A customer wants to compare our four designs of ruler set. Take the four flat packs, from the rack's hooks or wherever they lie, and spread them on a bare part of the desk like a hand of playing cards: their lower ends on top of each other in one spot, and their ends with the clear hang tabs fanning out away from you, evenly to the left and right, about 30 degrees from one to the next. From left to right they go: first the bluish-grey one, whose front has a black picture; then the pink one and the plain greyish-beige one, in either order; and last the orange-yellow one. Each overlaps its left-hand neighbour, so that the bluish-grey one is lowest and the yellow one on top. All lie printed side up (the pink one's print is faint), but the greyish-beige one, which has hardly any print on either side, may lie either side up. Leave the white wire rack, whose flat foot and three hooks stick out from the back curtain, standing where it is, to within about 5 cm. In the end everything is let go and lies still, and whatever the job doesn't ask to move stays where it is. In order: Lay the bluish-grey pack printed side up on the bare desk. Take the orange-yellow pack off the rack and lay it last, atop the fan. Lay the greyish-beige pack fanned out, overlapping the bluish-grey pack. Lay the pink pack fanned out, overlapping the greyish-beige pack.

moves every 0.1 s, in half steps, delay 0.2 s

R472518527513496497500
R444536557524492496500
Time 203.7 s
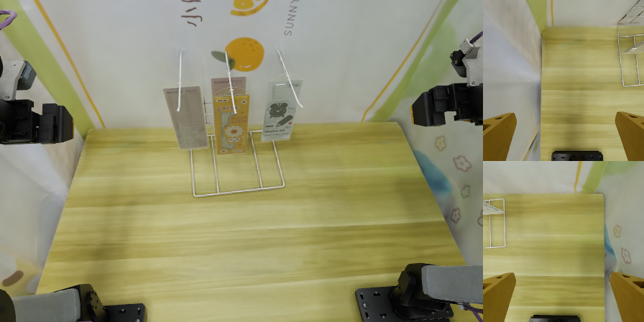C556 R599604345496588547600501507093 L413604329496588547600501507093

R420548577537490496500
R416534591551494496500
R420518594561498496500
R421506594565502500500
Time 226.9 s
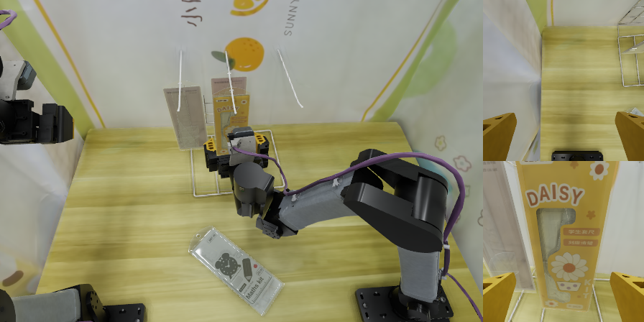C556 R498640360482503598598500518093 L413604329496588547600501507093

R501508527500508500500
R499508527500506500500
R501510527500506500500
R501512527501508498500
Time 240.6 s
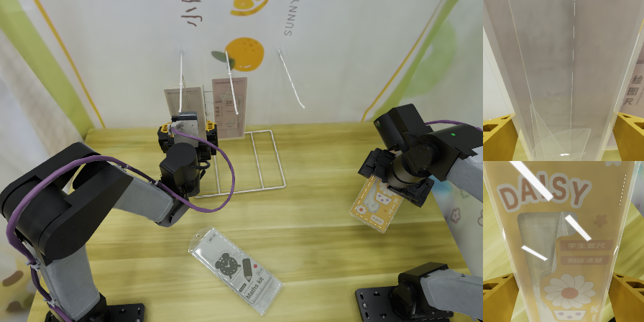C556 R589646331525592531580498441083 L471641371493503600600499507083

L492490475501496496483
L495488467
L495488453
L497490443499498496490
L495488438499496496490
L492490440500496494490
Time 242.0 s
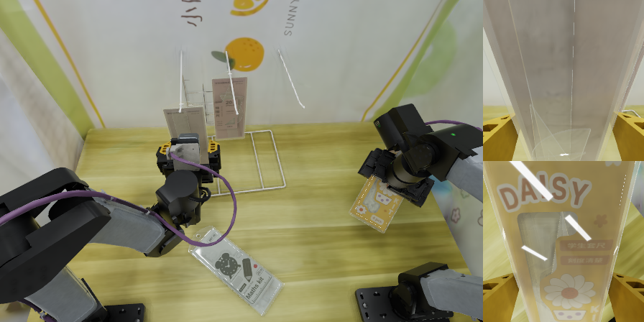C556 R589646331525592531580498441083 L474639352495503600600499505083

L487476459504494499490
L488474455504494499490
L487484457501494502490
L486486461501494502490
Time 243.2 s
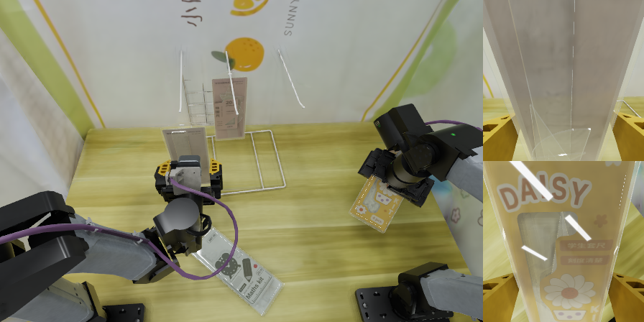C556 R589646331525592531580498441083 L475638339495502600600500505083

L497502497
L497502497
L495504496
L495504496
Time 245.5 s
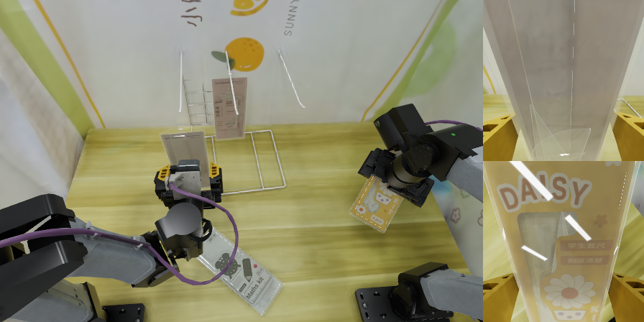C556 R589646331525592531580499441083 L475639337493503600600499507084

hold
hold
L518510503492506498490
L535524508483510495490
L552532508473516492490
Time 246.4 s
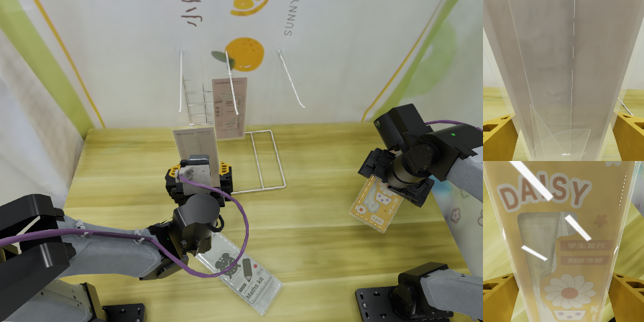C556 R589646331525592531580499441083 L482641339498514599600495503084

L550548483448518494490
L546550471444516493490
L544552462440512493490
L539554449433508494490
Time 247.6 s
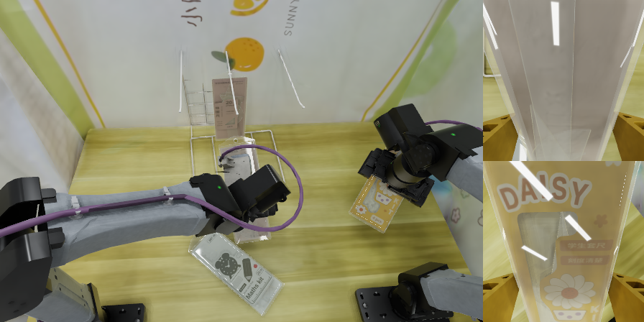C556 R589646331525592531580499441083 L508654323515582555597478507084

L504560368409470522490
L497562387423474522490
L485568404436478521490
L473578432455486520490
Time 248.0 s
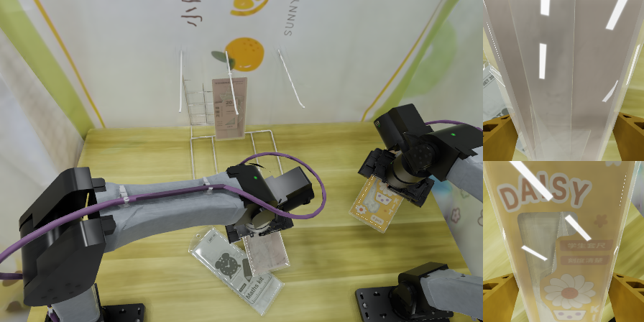C556 R589646331525592531580499441083 L515661308510597521596485525084

L476582454470492517490
L478576469480496513490
L478574475484498512490
L483560481487498511490
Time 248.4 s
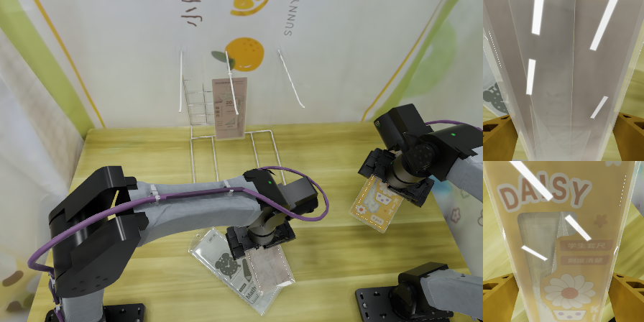C556 R589646331525592531580499441083 L514669301504600504594495533084

L486546484489498509490
L484538483489500509490
L482536482489500509490
L480536482489500509490
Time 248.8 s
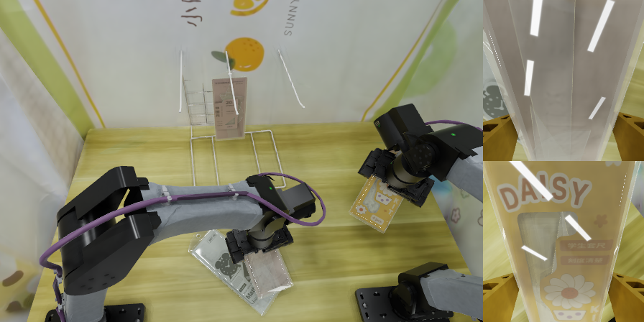C556 R589646331525592531580499441083 L514673300504600502594496534084

L478536481489500509490
L478536481489500511490
L478534481489500511490
L478532481489500511490
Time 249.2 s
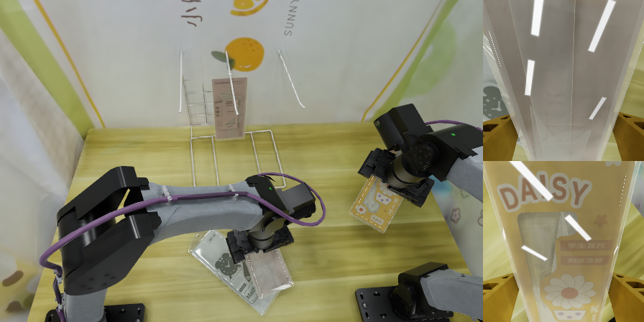C556 R589646331525592531580499441083 L515673300504600503594495534084

L478532481489500511490
L478532481489500511490
L478532481489500511490
L478532481489500511490
L478530481489500509490
L483522487492500508490
L490510493495500505490
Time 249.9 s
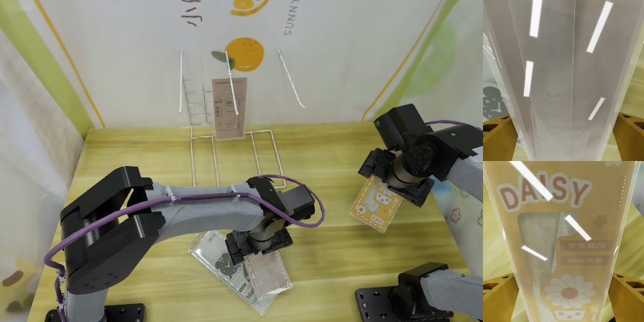C556 R589646331525592531580499441083 L514675299502600500594498534084

L495502496
L494502498
L494502498
L494502498
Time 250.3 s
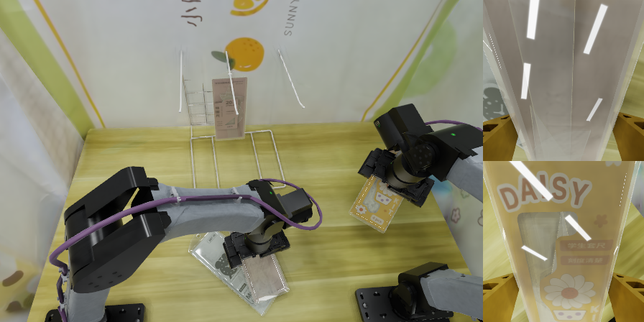C556 R589646331525592531580499441083 L513677298501600498594500534084

L494502498
L494502498
L494502498
L496500499
L496500499
L496498501
L496498501
L496498501
L496498501499500502514
L496498501499500502510
L496498501499500502509
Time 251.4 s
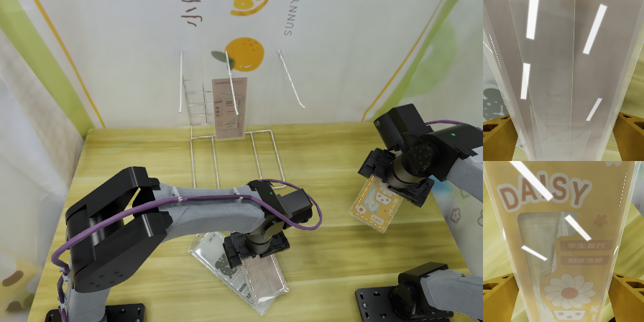C556 R589646331525592531580499441083 L512677298500600498594501534084

L496498501
L496498499
hold
L501484502501500498500
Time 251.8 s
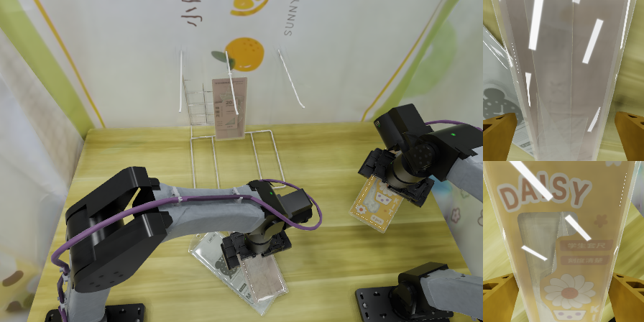C556 R589646331525592531580499441083 L512677298500600498594501534093

L507470504504500495500
L509446505504500493500
L513420506505500491500
L513400520511504489500
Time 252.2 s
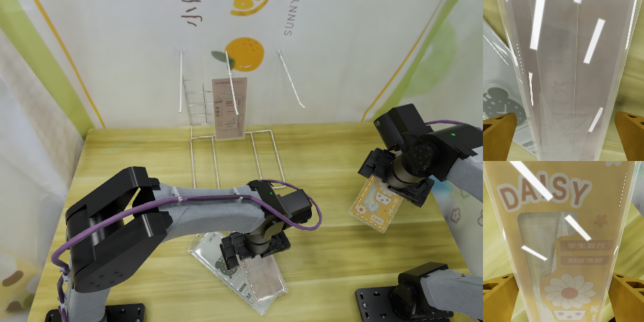C556 R589646331525592531580499441083 L512677298499600497594502534093

L510388532520506487500
L501414571543516487500
L495446607564524487500
L491468637582528490500
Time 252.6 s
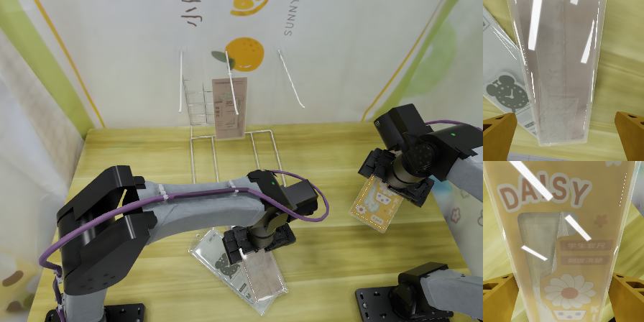C556 R589646331525592531580499441083 L514668299502600500594498533093

L495476657592530491500
L508462664600528491500
L519442668605528488500
L523422662607522489500
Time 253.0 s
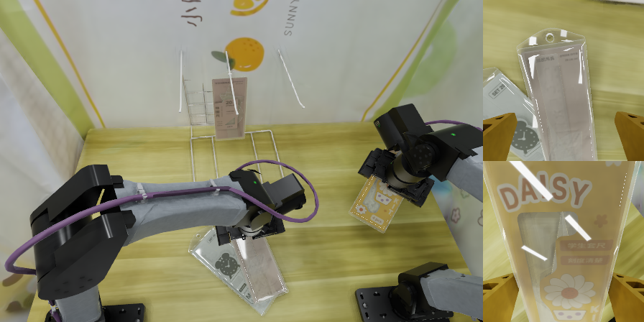C556 R589646331525592531580499441083 L508669313502596527598493518093

L520408657607518491500
L518394644604512492500
L513384632602506493500
L506376618597500494500
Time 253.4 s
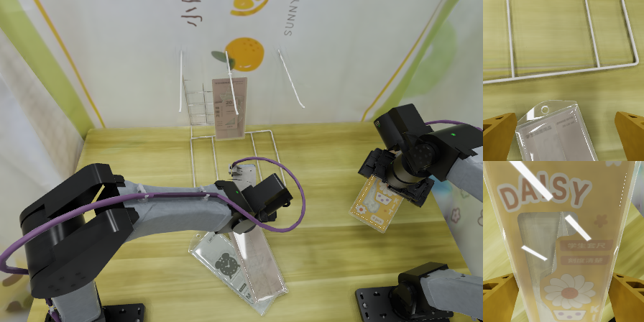C556 R589646331525592531580499441083 L506670333507577564600492498093

L501372606593494495500
L490374593587488495500
L484380581582484496500
L473388567575480498500
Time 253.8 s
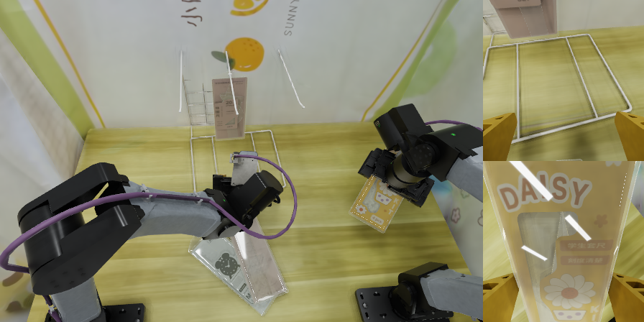C556 R589646331525592531580499441083 L506660346509549587600497491093

L468388555573478500500
L466392555564478495500
L463396556557478491500
L465414567543482489500
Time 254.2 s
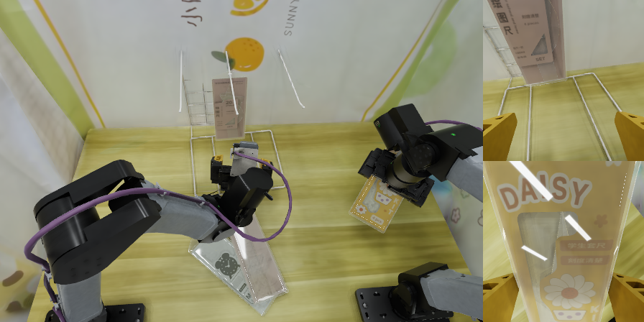C556 R589646331525592531580499441083 L504654354504527596600505494093

L469428574532484488500
L479436573527486487500
L493438571523488484500
L502444544521494483500
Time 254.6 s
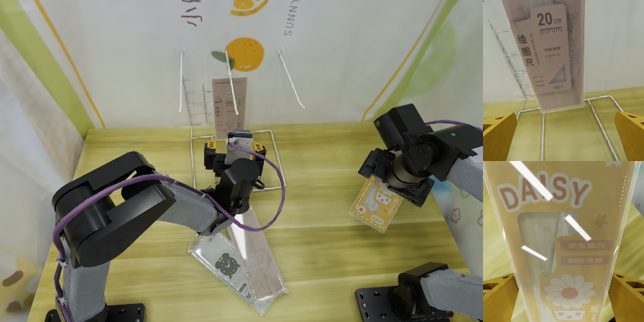C556 R589646331525592531580499441083 L499649364496514599600509503093

L504450524519498485500
L503454511516500486500
L504452509516500486500
L504454509516498486500
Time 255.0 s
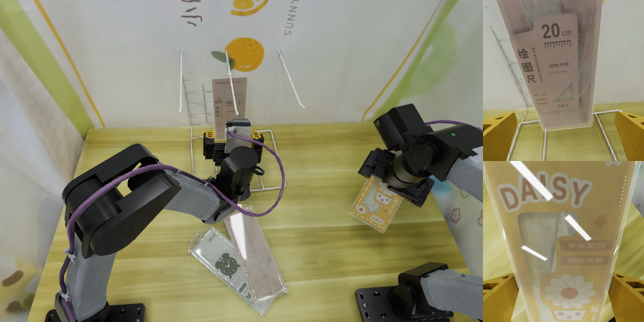C556 R589646331525592531580499441083 L498648370492511599599508507093

L504454509517498484500
L504454509517498484500
L504454509517500484500
L506454510517500484500
L506454510517500484500
L504454509517500484500
L504454509517500484500
L504454509517500484500
L504454509516498486500
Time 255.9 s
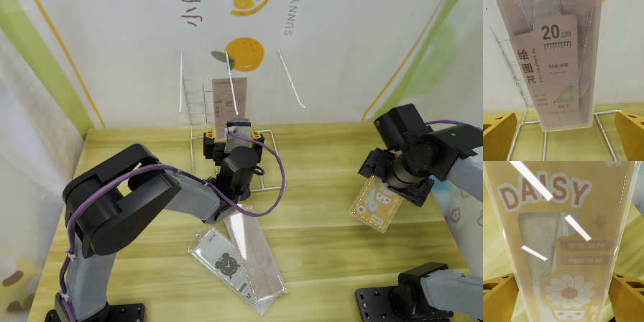C556 R589646331525592531580499441083 L498648370492510599599509507093

L502456509515498485500
L502458509515498485500
L502462509515500485500
L502462509515500485500
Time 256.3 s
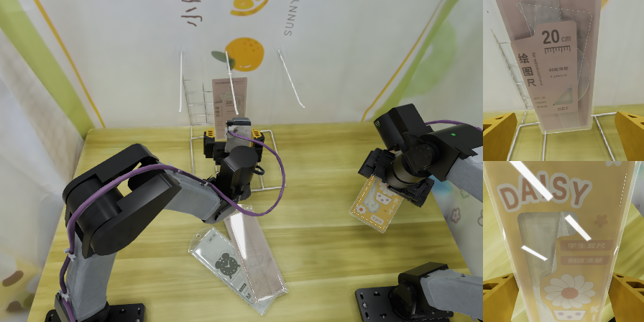C556 R589646331525592531580499441083 L498647370492509599599508507093

L502462509514498487500
L502464507512498487500
L502464507512498487500
L502464507512500487500
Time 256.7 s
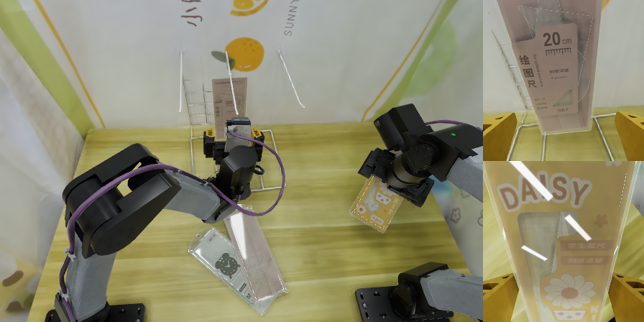C556 R589646331525592531580499441083 L498646370492509599599507507093

L502466507512500487500
L502466507512500487500
L500466506512498487500
L500466506512498487500
L502466507512498487500
L502466507512500487500
L502466507512500487500
L502466507512500487500
L502466507512498487500
L500466506512498487500
L500468506511498489500
L500470506511500489500
L500472506509500490500
L500472506509498490500
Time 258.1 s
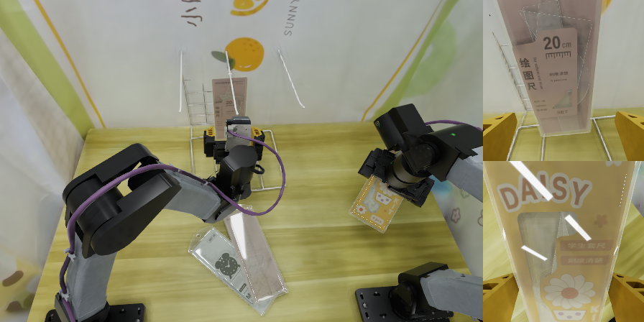C556 R589646331525592531580499441083 L498645370492508599600506507093

L501474504509498490500
L501474504509500490500
L501474504509500490500
L501474504509500490500
L501474504509500490500
L501474504509500490500
L501474504509498490500
L501476504508498492500
L501480502506500493500
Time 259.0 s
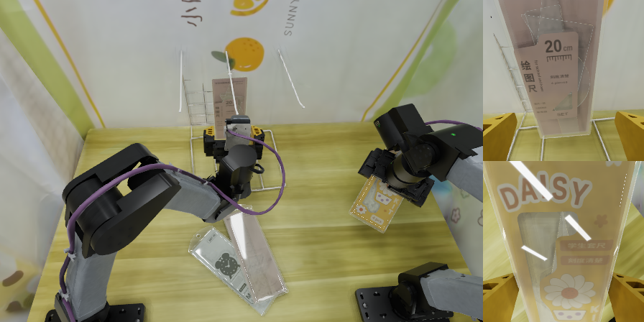C556 R589646331525592531580499441083 L498644371492507599600504507093

L499486502505500495500
L499488502
L499490502
L500492500
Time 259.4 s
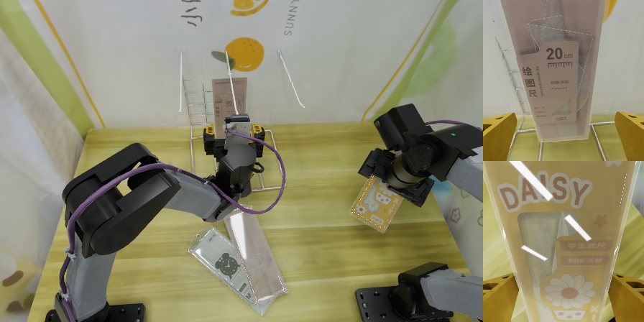C556 R589646331525592531580499441083 L498643371492505600600503507093

L500492500
L500492500
L500494500
L495494511501496496500
L492496521502494492500
L489496530504492495500
L489502532502492499500
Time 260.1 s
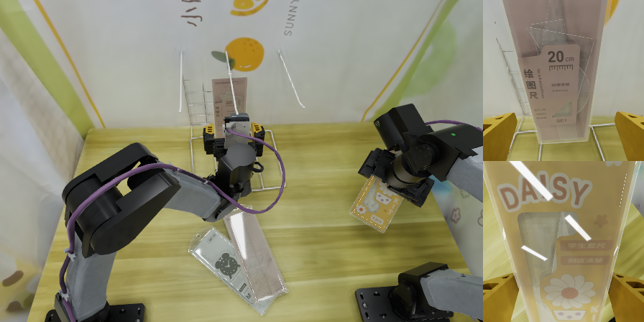C556 R589646331525592531580499441083 L498642371492504600600501508093

L491504531502494501500
L496500530502494501500
L498498531502494501500
L498498531504494501500
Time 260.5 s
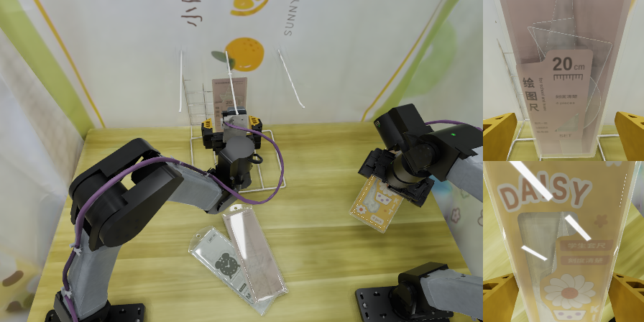C556 R589646331525592531580499441083 L496642377488503599599500512093

L499502518
L500506508
L499496498500498500473
L496488493501498498473
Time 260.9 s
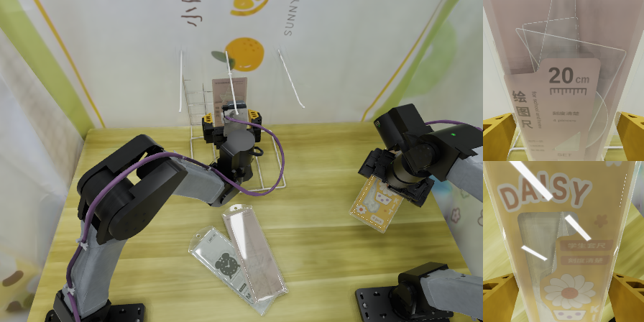C556 R589646331525592531580499441083 L496642381486502599599500514093

L493482488503496497481
L490476483504496495481
L492476475502496494481
L493476467502496494490
L495476453502496494490
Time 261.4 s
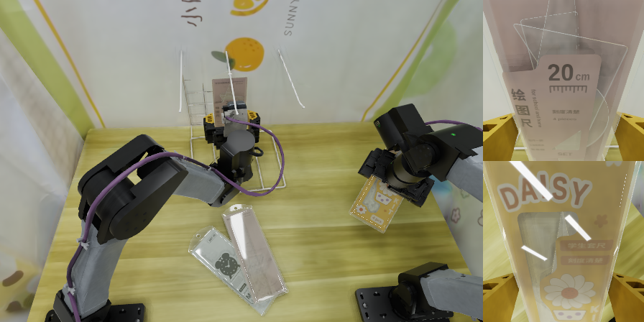C556 R589646331525592531580499441083 L496643381486502599599500514085

L498476441502496494490
L500478434502496494490
L499476431502496494490
L494478432502494492490
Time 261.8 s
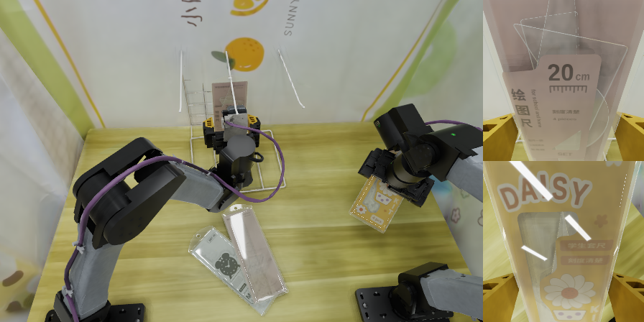C556 R589646331525592531580499441083 L496643376486503599599501514085

L494478434502494492490
L491478435502492492490
L491478435502492492490
L491478435502492492490
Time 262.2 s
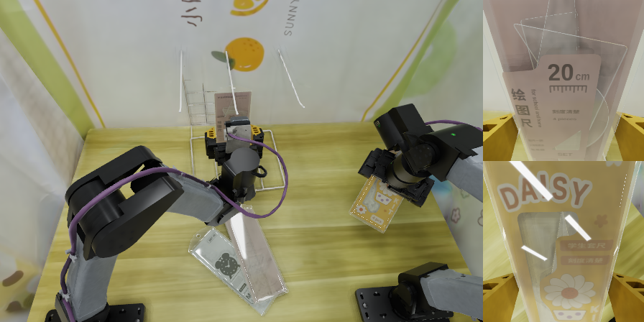C556 R589646331525592531580499441083 L498643366487504599599501513085

L489478435502492492490
L489478437502492492490
L489478437502492492490
L486476446502492492490
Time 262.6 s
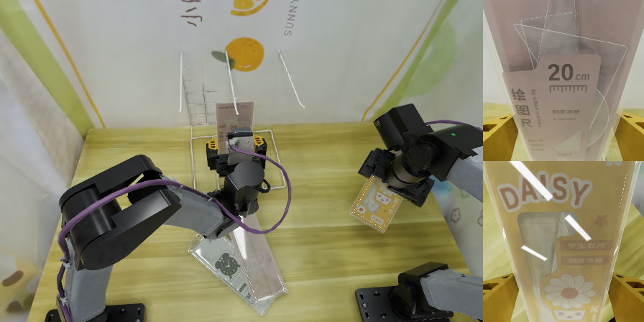C556 R589646331525592531580499441083 L499642359487504599599501513085

L484476454502492494490
L482472460503492497490
L482468460502492501490
L484466452501494502490
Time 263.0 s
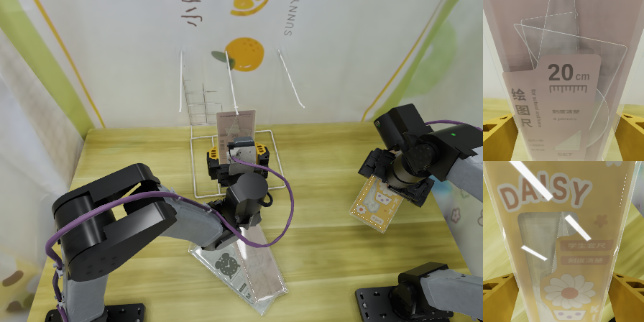C556 R589646331525592531580499441083 L500641353487504599599499513085

L486460446504494501490
L486466448501494502490
L483472456501494502490
L484498460499492504490
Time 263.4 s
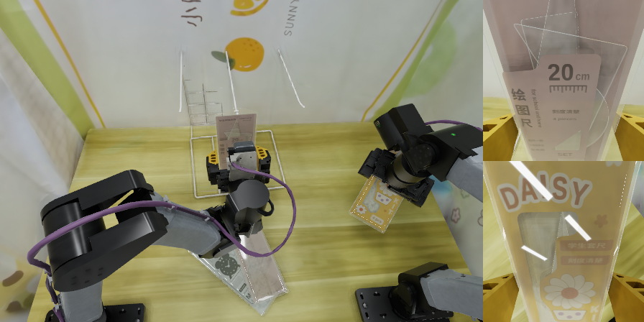C556 R589646331525592531580499441083 L500638347487503599599499513085

L487526459496492507490
L490534456496494507490
L488534455496494507490
L487534457496494505490
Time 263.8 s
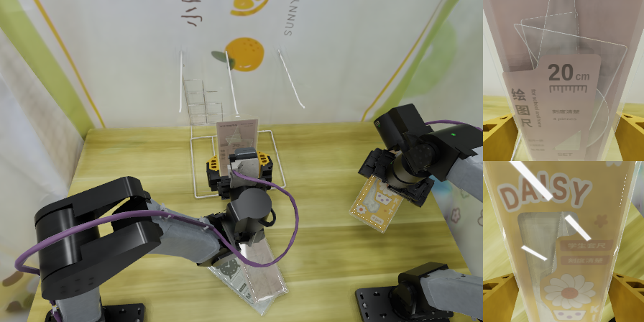C556 R589646331525592531580499441083 L501637343487502599599499513085

L487530459498492506490
L494518476499496504490
L501506490499498502490
L497500497
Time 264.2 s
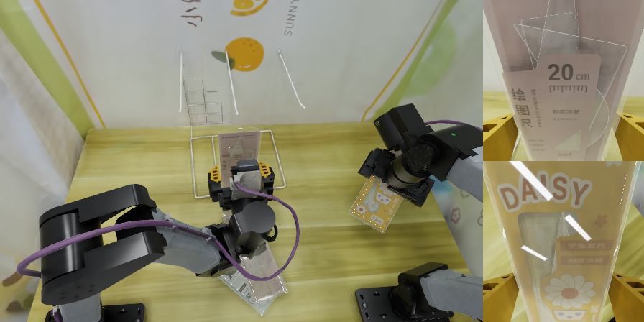C556 R589646331525592531580499441083 L502641337487503599599501513085

L497500497
L497500497
L497500495
L497500495
L497498495
L497500497
L497500495
L497500495
L497500495
L497500497
L497500497
L497498497
L497500497
L497500497
L497500497
L497500497
L497498497
L497500497
L497500497
L497500497
L497500497
L497500497
L497500497
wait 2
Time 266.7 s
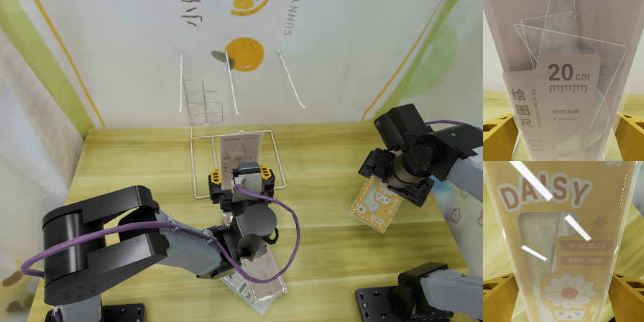C556 R589646331525592531580499441083 L502641337487503599599501513085

hold
hold
hold
hold
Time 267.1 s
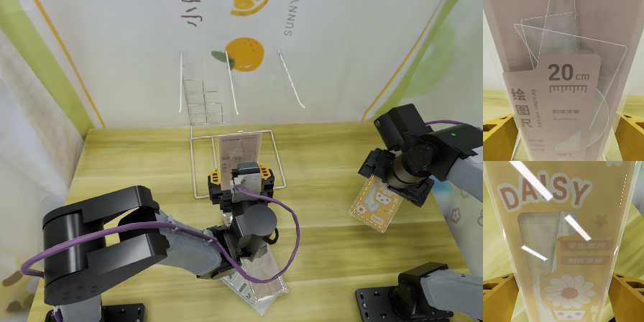C556 R589646331525592531580499441083 L502641337486503599599500514085

hold
L518508503493510504490
L535516508484518506490
L554522509473528509490
L564518508465536507490
L562518501459536505490
L555522495453534503490
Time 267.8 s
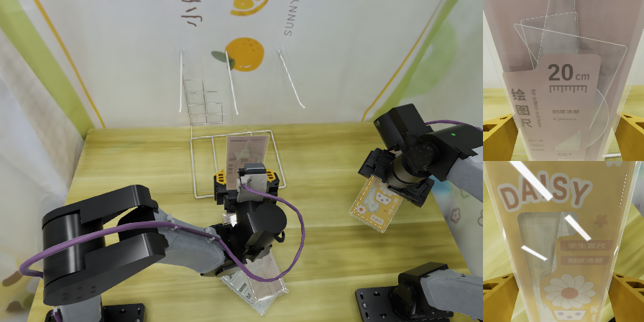C556 R589646331525592531580499441083 L507645338494512599600505505085

L548530484447532504490
L542536477441530504490
L533536466434526504490
L527534456428522505490
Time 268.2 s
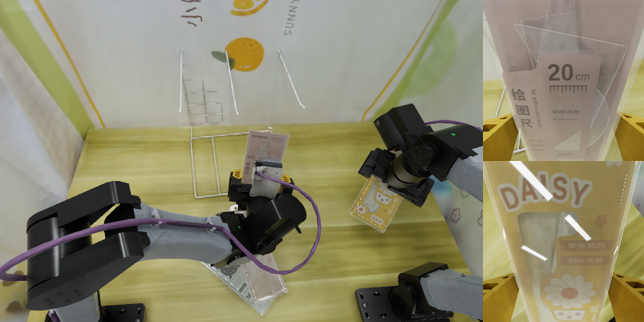C556 R589646331525592531580499441083 L517649336509533594599506488085

L519538441421516507490
L511542430416512510490
L501552417411508514490
L493566407407506521490
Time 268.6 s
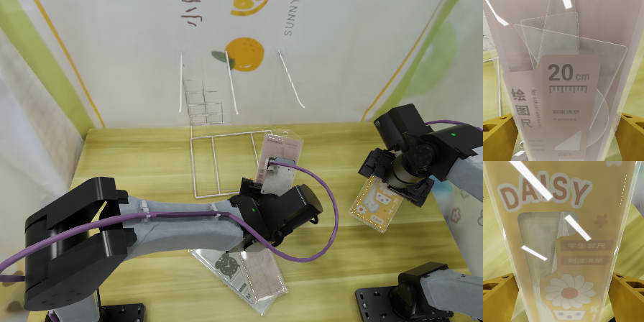C556 R589646331525592531580499441083 L524652330518562576597500477085

L482578395403502529490
L474578387401498532490
L469560381401494532490
L468544377401490532490
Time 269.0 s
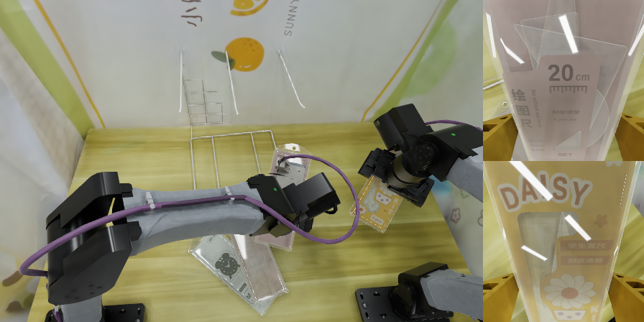C556 R589646331525592531580499441083 L528658317515588544596497474085

L468542391415490530490
L465546405428490527490
L461560433448492523490
L467566455466492517490
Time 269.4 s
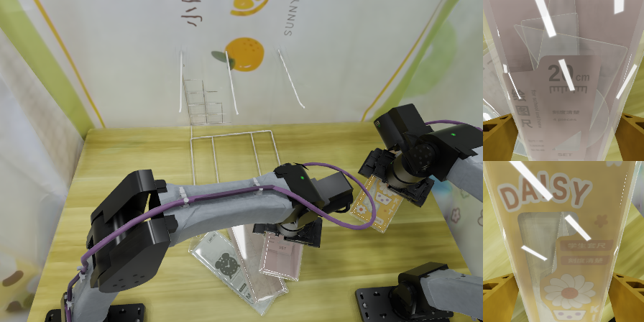C556 R589646331525592531580499441083 L529664305507599513597496477085

L474560474478494511490
L476560483483496508490
L484546489488496505490
L489530495489496503490
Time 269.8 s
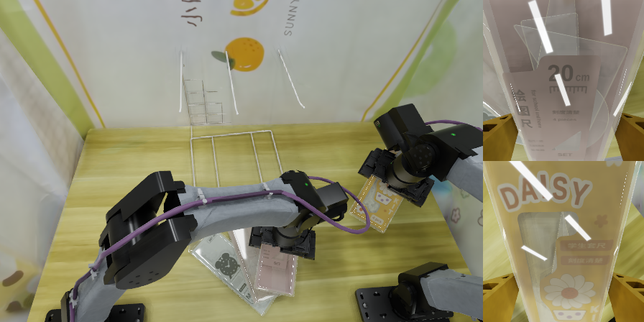C556 R589646331525592531580499441083 L525672299499600499598501480085

L489518495491496504490
L487516494491498504490
L485516494490498506490
L485516494490498506490
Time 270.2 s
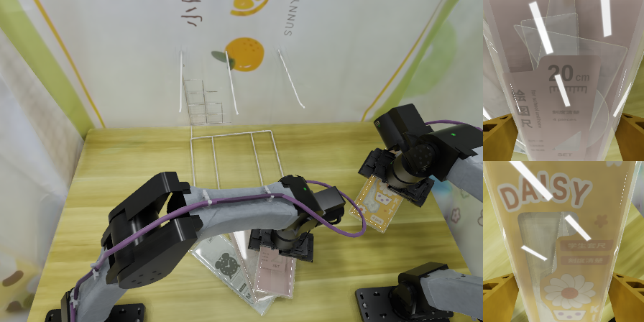C556 R589646331525592531580499441083 L526674299500600499598500480085

L483516493490498506490
L483516493490498506490
L483516493490498506490
L483516493490498506490
L483516493490498506490
L485514496490498506490
L487512496492498506490
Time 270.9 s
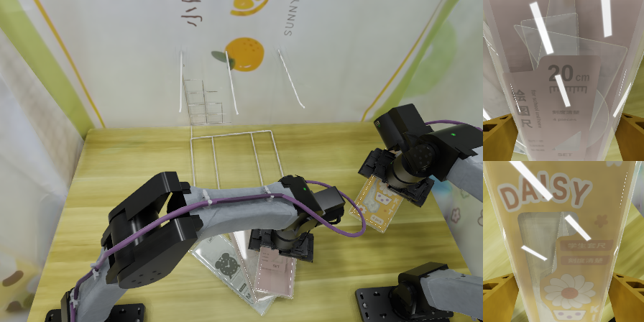C556 R589646331525592531580499441083 L526674299500600498598500480085

L491506495495500505490
L491502493
L493500496
L493500496
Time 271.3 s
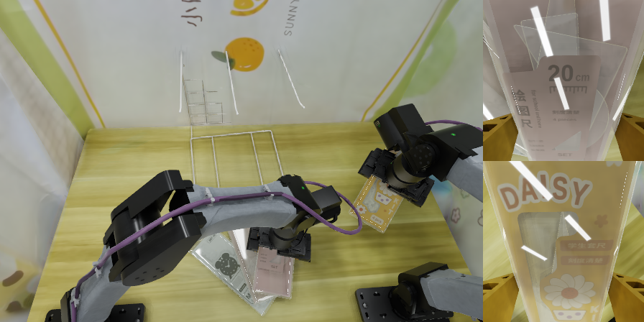C556 R589646331525592531580499441083 L525676299499600495598500481085

L493500496
L493500496
L493500496
L493500496
L493498496
L492498498
L494498498
L496498499
L496498499
